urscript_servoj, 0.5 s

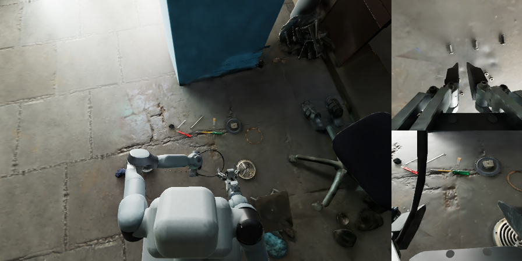R joints -115 72 28 122 11 -13 3, 296 -216 228, 80 11 -59, 14 -99 2, 101. L joints 11 -76 79 -78 47 -15 58, 306 -13 33, 0 0 -100, 16 99 0, 12. Camera 77 -24 1554, 33 0 -94, 0 -100 0
servoj([-2.0044, 1.2609, 0.4828, 2.1356, 0.1979, -0.2314, 0.0595]) # right
rq_move(0) # right
servoj([0.1941, -1.3268, 1.3871, -1.3541, 0.8183, -0.2620, 1.0045]) # left
rq_move(224) # left

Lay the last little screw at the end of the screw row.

servoj([0.1814, -1.3097, 1.3896, -1.3206, 0.8872, -0.3758, 0.9461]) # left
rq_move(223) # left
